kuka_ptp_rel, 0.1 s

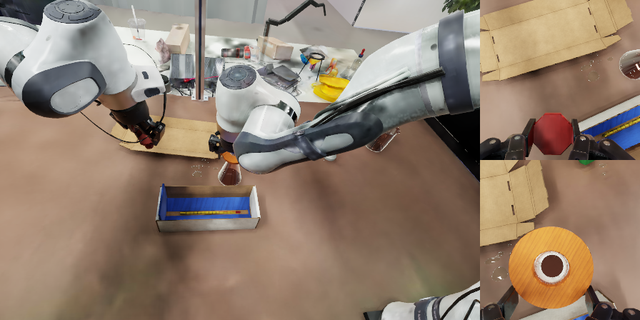R joints 39 24 6 -111 -24 138 81, 479 -95 140, 22 -9 -97, -33 -94 1, 77. L joints -34 6 -6 -125 9 146 -21, 481 148 228, 23 -11 -97, -42 -91 0, 44. Camera 3 2 717, 63 -16 -76, -9 -99 13

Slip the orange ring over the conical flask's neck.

R: PTP_REL {A1 -0.75, A2 0.12, A3 0.53, A4 0.19, A5 1.27, A6 -0.09, A7 -1.40}
R: GRIP(38.0)
L: GRIP(4.5)
